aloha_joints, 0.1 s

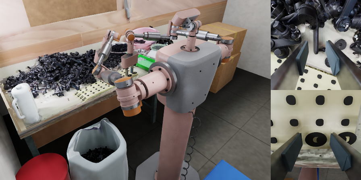R joints -4 98 11 -57 74 96 58, 507 -22 36, 11 -1 -99, 9 -100 2, 45. L joints -157 -104 142 -55 -23 106 -72, 664 148 78, 29 19 -94, 43 -90 -5, 29. Camera -487 752 740, 63 -53 -56, -64 -77 0
[-2.734, -1.821, 2.470, -0.960, -0.396, 1.842, -1.255, 0.37, -0.070, 1.712, 0.194, -0.992, 1.297, 1.669, 1.008, 0.58]

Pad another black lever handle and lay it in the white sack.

[-2.733, -1.803, 2.505, -0.948, -0.425, 1.807, -1.272, 0.34, -0.070, 1.712, 0.194, -0.992, 1.297, 1.669, 1.008, 0.58]
